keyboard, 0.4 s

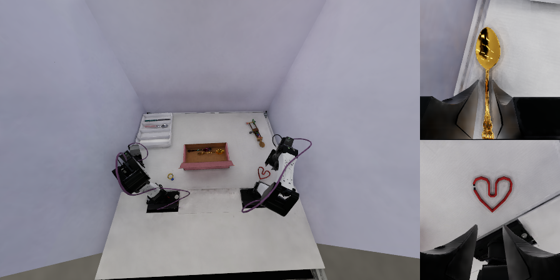R 396 824 332, 15 96 22, 81 1 -58, 36. L -523 936 407, -36 68 64, 93 19 31, 16. Camera 957, 1 84 54, 100 -1 0

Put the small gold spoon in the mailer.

L> a1 s1 x16
